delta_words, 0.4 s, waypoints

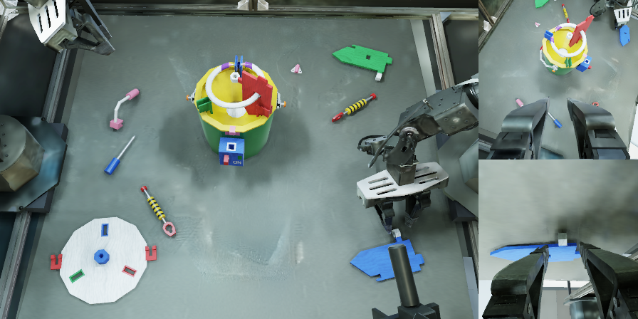R 285 804 258, 11 90 -41, 97 -1 24, 32. L -202 527 454, 56 83 8, 33 -14 -93, 23. Camera 836, -1 90 44, 100 1 0

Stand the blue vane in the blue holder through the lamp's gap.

R right 1 down 19 near 8 tipaway 0 close 1 L right 0 open 1
